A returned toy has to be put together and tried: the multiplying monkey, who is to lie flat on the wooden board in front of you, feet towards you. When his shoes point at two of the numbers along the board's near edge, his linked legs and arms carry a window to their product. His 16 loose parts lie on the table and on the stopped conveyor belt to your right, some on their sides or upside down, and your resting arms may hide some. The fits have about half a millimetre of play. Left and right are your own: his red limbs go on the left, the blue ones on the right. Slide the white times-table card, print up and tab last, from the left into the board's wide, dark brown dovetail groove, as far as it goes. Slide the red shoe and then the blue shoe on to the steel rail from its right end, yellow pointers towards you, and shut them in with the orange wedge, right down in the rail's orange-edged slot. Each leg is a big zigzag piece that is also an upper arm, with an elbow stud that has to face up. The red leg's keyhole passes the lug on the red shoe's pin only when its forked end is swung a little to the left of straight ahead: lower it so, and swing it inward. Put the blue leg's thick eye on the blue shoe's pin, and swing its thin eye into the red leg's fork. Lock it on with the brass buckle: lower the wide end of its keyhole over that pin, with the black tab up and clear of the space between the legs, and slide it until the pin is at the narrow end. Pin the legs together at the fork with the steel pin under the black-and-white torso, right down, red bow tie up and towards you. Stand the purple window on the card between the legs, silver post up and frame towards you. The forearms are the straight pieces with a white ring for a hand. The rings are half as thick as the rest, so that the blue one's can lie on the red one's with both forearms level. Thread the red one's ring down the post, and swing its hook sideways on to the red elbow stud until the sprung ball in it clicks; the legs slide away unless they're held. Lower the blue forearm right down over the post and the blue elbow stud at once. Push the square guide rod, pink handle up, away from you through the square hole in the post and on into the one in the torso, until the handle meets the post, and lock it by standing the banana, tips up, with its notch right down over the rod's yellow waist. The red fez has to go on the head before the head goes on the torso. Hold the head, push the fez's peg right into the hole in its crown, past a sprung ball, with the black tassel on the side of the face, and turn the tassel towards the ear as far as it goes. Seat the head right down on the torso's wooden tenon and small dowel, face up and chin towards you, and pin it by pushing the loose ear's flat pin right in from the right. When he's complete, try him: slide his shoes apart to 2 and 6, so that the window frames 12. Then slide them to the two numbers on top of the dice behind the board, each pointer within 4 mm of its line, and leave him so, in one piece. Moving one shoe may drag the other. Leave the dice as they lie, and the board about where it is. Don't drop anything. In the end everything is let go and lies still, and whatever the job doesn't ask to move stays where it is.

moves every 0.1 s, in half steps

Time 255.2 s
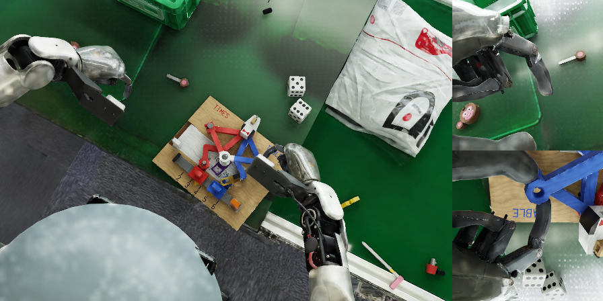C574 R522771317435573518519493598019e548728225 L438749347502595469420483442037e363705311

hold
hold
hold
R502504499
R504506498
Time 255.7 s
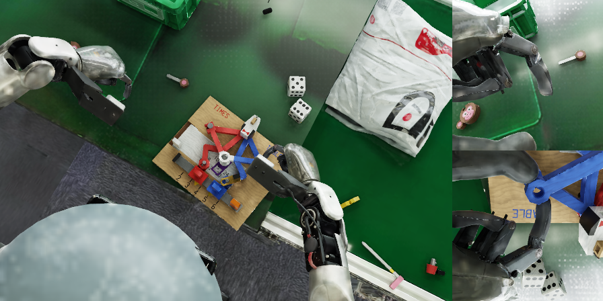C574 R522772317435573518519492598019e548728225 L438749347502595469420483442037e363705311

R502506499
R499504503
R498502501
R499500498
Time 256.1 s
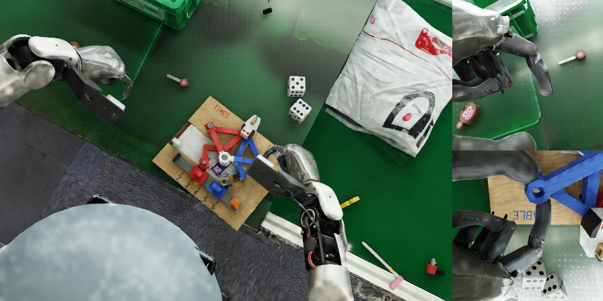C574 R522772317435573518519492598019e548728225 L438749347502595469420483442037e363705311

R501502497
R505504496
R505506497
R506506499
